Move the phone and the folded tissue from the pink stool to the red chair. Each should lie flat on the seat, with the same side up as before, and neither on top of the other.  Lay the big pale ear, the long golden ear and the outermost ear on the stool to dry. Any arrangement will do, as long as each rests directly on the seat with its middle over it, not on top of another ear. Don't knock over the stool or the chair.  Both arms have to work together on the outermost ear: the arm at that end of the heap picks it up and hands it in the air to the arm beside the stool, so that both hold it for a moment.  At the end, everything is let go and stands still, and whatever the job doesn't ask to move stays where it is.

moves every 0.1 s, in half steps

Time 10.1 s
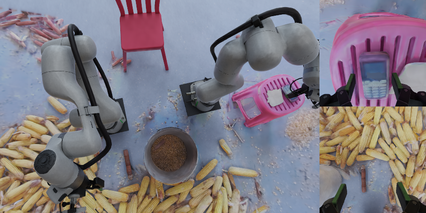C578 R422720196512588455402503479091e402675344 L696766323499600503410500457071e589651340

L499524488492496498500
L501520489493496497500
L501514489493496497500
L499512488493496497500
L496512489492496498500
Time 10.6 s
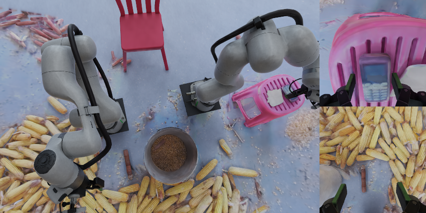C578 R422720196512588455402503479091e402675344 L696768323499600503410500457071e590651338

L496512489492496498500
L497510492494498499500
L497508496
hold
hold
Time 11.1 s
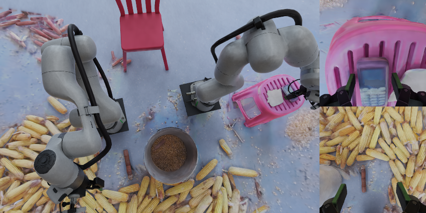C578 R422720196512588455402503479091e402675344 L696769322499600500410500456071e590651338

hold
hold
hold
hold
hold
hold
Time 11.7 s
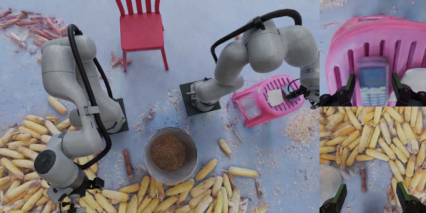C578 R422720196512588455402503479091e402675344 L696769322499600500410500456071e590651338

L501498498500500500460
L501498498500500500460
L501498498500500500460
L501498498500500500460
L501498498500500500460
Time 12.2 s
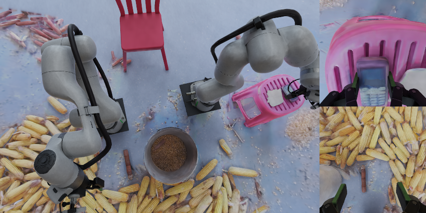C578 R422720196512588455402503479091e402675344 L696769322499600500410500456053e590651338

L501498498500500500460
L500498500500500500460
hold
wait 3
L498450504500498500490
L496402509
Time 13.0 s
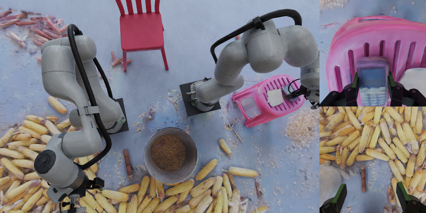C578 R422720196512588455402503479091e402675344 L696769322500600500410500456053e590651338

L475380539500486500490
L454374569499474497490
L438410588499468497490
L428444590497466496490
L427472583496468498490
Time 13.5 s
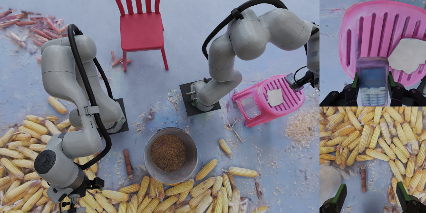C578 R422720196512588455402503479091e402675344 L690751335500600500417500445053e576653351

L424490575498468499490
L426498571500468500490
L429500570503468499490
L431498571503468499490
L430498573503468499490
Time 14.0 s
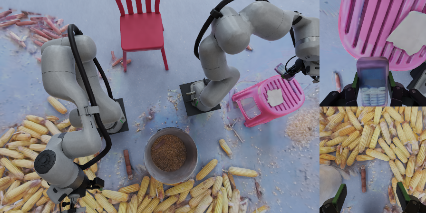C578 R422720196512588455402503479091e402675344 L679750350499600499428499430053e562657357

L432498574503468499490
L430498573503468499490
L431498571503468499490
L430498568503468499490
L428500568504468500490
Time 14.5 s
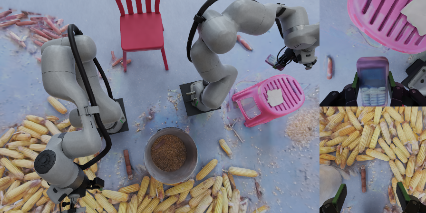C578 R422720196512588455402503479091e402675344 L668749365500600498442498418053e550661357

L426500567504468500490
L425500564504468500490
L424500561503468499490
L422500560503468499490
L423502559504468500490
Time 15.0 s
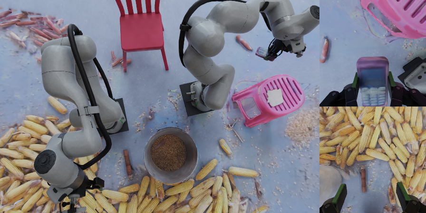C578 R422720196512588455402503479091e402675344 L655748379500600498458498409053e539665355

L420502557504466500490
L419502554504466500490
L418502552504466500490
L417502549504468500490
L416504546504468500490
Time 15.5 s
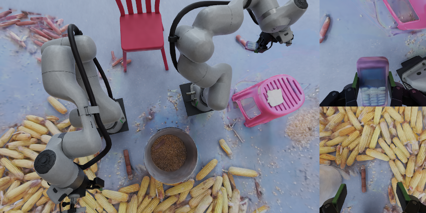C578 R422720196512588455402503479091e402675344 L640748391500600499477499403053e529669349

L416504546503468499490
L415504544502468501490
L415504544502468501490
L416508542502468501490
L414510541502466501490
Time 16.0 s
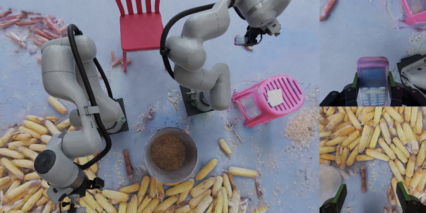C578 R422720196512588455402503479091e402675344 L624747400500600499495499400053e521672340

L411510537502466501490
L412510536503468499490
L411510533503468499490
L411512533503468499490
L412512531502468501490
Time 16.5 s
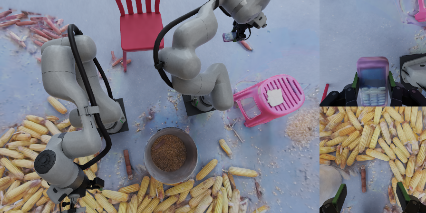C578 R422720196512588455402503479091e402675344 L607747408500600499514499401053e515676331

L411514528502468501490
L411512528502468501490
L411512528502468501490
L409510528502468501490
L408510529502468501490
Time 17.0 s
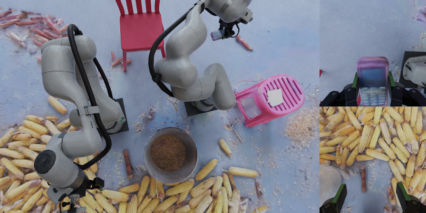C578 R422720196512588455402503479091e402675344 L589748413500600500532500405053e512679322

L408508529502468501490
L408508529500468500490
L407510527500466500490
L407510527500466500490
L406510526499466502490
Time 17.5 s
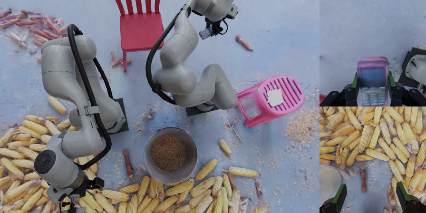C578 R422720196512588455402503479091e402675344 L572749417501600500549499413053e511682314

L406510526501468503490
L407512524501468503490
L407512522501468503490
L406514521499468502490
L406514521499468502490
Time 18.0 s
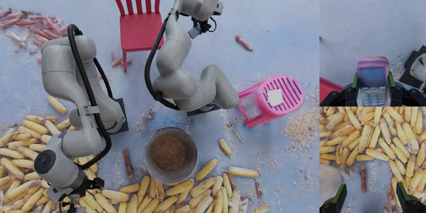C578 R422720196512588455402503479091e402675344 L554750421501600500564500423053e511683308

L404514521499466502490
L404514521499466502490
L405514519499466502490
L403514518498468504490
L401516517498468504490
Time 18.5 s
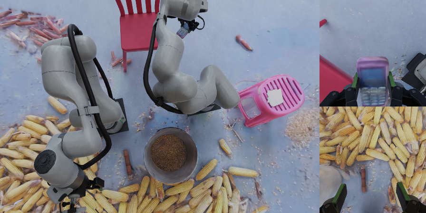C578 R422720196512588455402503479091e402675344 L536751423502600501577499436053e511684304

L401516517498468504490
L401516517497466505490
L399518516496466505490
L401518517496466505490
L398518518496466505490
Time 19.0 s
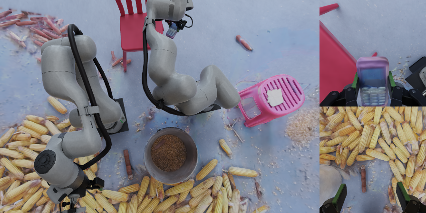C578 R422720196512588455402503479091e402675344 L518752424503600502587498451053e511685303

L397518517497466507490
L397516517497468507490
L397518517497468507490
L397518520497466507490
L398518522497466507490
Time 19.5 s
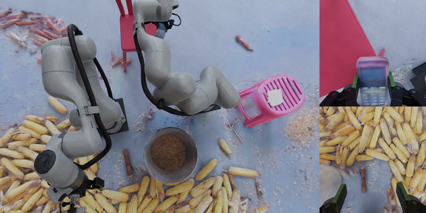C578 R422720196512588455402503479091e402675344 L501753424503600501594498466053e511685304

L399518527497466507490
L398518529497468505490
L399518531497468505490
L397518531497468505490
L395518530497466507490
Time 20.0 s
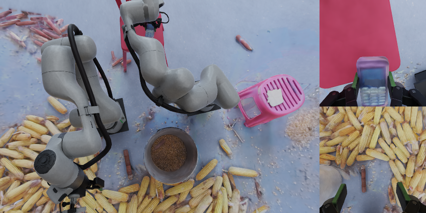C578 R422720196512588455402503479091e402675344 L481755424503600501599497486053e509686308

L395518530497466507490
L395518530497466507490
L395520530497466507490
L395520530497466507490
L400538528495468506490
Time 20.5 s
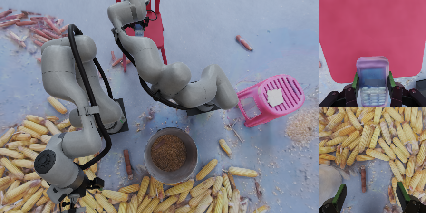C578 R422720196512588455402503479091e402675344 L463757426503600502600497504053e507687314

L407552529495472506490
L418562527495474506490
L442554530497480505490
L464556529498486504490
L477558529500490504490
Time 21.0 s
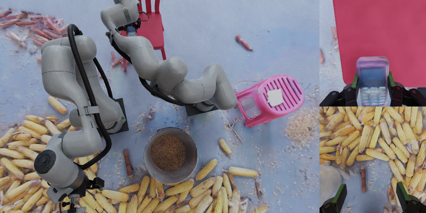C578 R422720196512588455402503479091e402675344 L452763426502600500599498515053e505690319

L484560528500492504490
L488560525500494504490
L492554525500494504490
L494550526500494504490
L495546524498494504490
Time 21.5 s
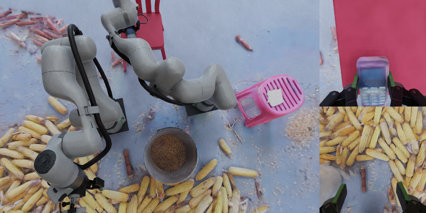C578 R422720196512588455402503479091e402675344 L450770426502600501599498517053e504693320

L497544525498496504490
L495544524498496504490
L495542524500496504490
L495536524500494504490
L496532522500494504490
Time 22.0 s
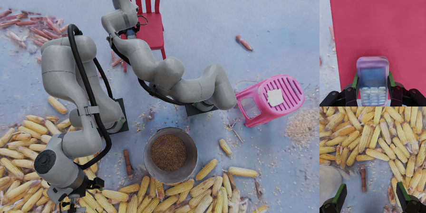C578 R422720196512588455402503479091e402675344 L450773426502600500599498517053e503694320

L498528523500496504490
L498526523500496504490
L498524523500496504490
L499524521500496504490
L499522520
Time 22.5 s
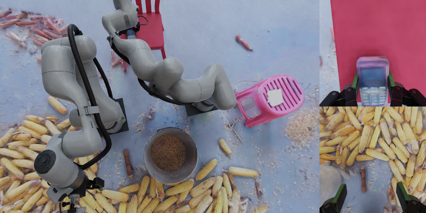C578 R422720196512588455402503479091e402675344 L450775428501600500598499518053e502695321

L500516513
L497508507
L495500502
L494494499
L495494497
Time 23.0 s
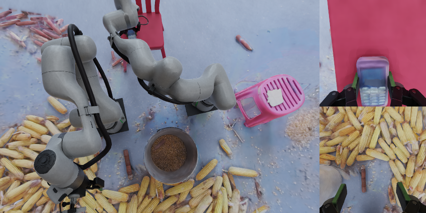C578 R422720196512588455402503479091e402675344 L450777429500600501598499519053e502696322

L498496499
hold
hold
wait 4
L502498496497502501519
L502498496497502501519
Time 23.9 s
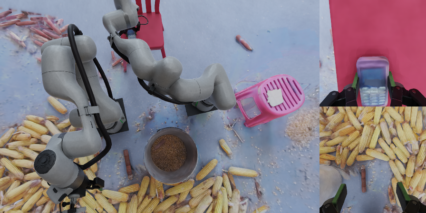C578 R422720196512588455402503479091e402675344 L449776430500600501598500519057e502696322

L502498496497502501519
L500498496497500501512
L500498496
L498498495
L500498496
